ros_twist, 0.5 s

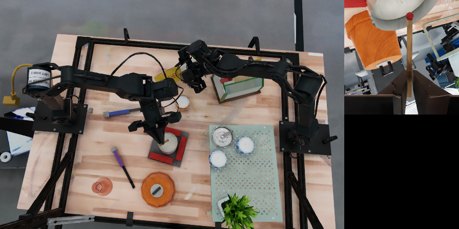R 219 23 77, 14 64 -76, -69 -48 -54, 58. L -84 68 167, -80 -36 -48, 20 -91 36, 5. Camera -200 25 1005, 25 2 -97, 9 -100 1

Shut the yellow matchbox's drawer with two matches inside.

right_twist: {linear: {x: 0.019, y: 0.004, z: -0.025}, angular: {x: -0.08, y: 0.53, z: -0.11}}
right_gripper: {position: 0.046}
left_twist: {linear: {x: -0.002, y: 0.001, z: -0.033}, angular: {x: 0.00, y: 0.01, z: 0.00}}
left_gripper: {position: 0.000}
